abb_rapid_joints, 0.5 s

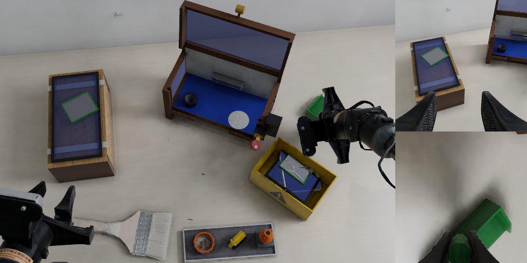R joints -1 112 -62 -1 19 -96, 431 -313 43, 45 -1 -89, 89 9 45, 15. L joints -15 45 -35 -1 25 1, 257 225 280, 85 -24 -47, -29 -96 -2, 42. Camera 4 33 950, 44 -6 -89, -13 -99 0
T_ROB_R: MoveAbsJ [-1.0,112.0,-61.7,-0.8,19.1,-95.8], vmax, fine, tool0;
T_ROB_R: g_MoveTo 14.8;
T_ROB_L: MoveAbsJ [-15.0,44.8,-34.9,-0.8,24.9,1.3], vmax, fine, tool0;
T_ROB_L: g_MoveTo 42.1;

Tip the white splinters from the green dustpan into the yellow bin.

T_ROB_R: MoveAbsJ [-1.2,112.1,-61.6,-1.0,18.8,-95.6], vmax, fine, tool0;
T_ROB_R: g_MoveTo 30.9;
T_ROB_L: g_MoveTo 42.3;
